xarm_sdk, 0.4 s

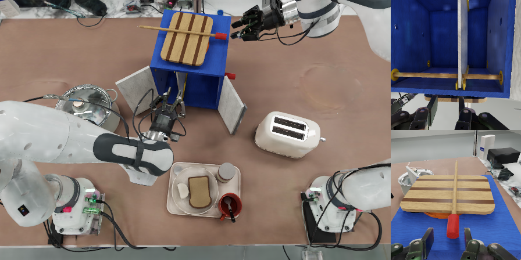R 549 -123 365, 13 82 -56, 99 -15 0, 45. L 346 102 276, 96 -29 0, 29 96 0, 30. Camera -89 23 1036, 35 0 -94, -1 -100 0
right.set_servo_cartesian([549.4, -123.1, 364.6, -179.8, -56.3, 81.1])
right.set_gripper_position(451)
left.set_servo_cartesian([345.7, 101.8, 275.6, 21.3, 89.8, 4.6])
left.set_gripper_position(302)

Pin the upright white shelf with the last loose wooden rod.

right.set_servo_cartesian([549.3, -129.7, 360.6, -179.7, -54.8, 81.0])
right.set_gripper_position(446)
left.set_servo_cartesian([345.6, 101.9, 275.7, 18.2, 89.8, 1.4])
left.set_gripper_position(297)
